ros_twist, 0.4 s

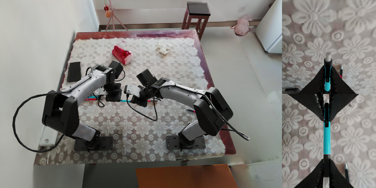R 205 32 91, 7 59 -80, 99 -13 -2, 10. L 214 114 94, -2 -15 -99, 99 -11 0, 10. Camera -191 -9 870, 49 0 -87, -1 -100 -1

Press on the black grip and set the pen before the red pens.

right_twist: {linear: {x: 0.003, y: 0.026, z: 0.005}, angular: {x: 0.12, y: -0.02, z: -0.01}}
right_gripper: {position: 0.000}
left_twist: {linear: {x: 0.002, y: 0.005, z: 0.001}, angular: {x: 0.00, y: 0.00, z: 0.00}}
left_gripper: {position: 0.000}
